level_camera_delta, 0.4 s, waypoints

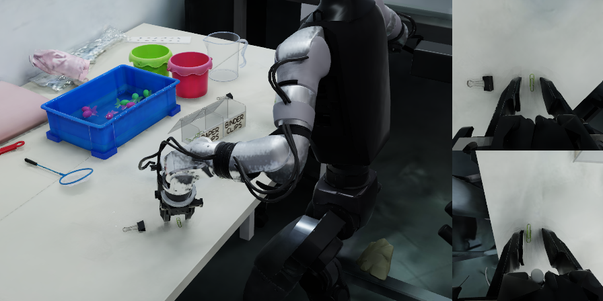R 184 747 1400, -33 86 -38, -77 -1 64, 31. L -96 747 974, -9 91 41, 98 1 20, 33. Camera 759, 0 52 85, 100 0 0

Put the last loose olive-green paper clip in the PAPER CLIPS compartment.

R508505497499501497469 L506505494498499497467
